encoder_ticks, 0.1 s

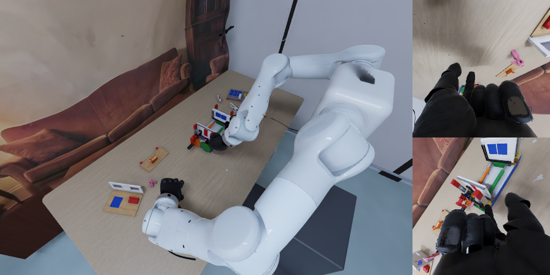R joints -15 -96 -20 -86 -50 -17 74, 382 58 141, 19 -78 -60, -58 -58 57, 44, tips 0 -123 193, 2 -174 196, -6 -136 119, 4 -135 105, 26 -135 103. L joints 56 -18 -18 -66 68 -33 48, 383 377 63, -24 -39 -89, 78 -63 7, 29, tips 15 133 192, 18 173 189, -2 143 106, 14 142 90, 40 133 86. Camera 75 610 843, 39 -54 -75, -81 -59 0
1881,952,1825,1075,1481,1852,2892,44,0,-123,193,2,-174,196,-6,-136,119,4,-135,105,26,-135,103,2681,1843,1847,1292,2817,1672,2592,29,15,133,192,18,173,189,-2,143,106,14,142,90,40,133,86

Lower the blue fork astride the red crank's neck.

1881,952,1825,1075,1481,1852,2892,45,1,-123,193,2,-174,196,-6,-136,119,4,-135,105,26,-135,103,2680,1853,1863,1341,2912,1689,2685,32,15,134,191,18,173,189,-2,143,106,14,142,90,39,133,86
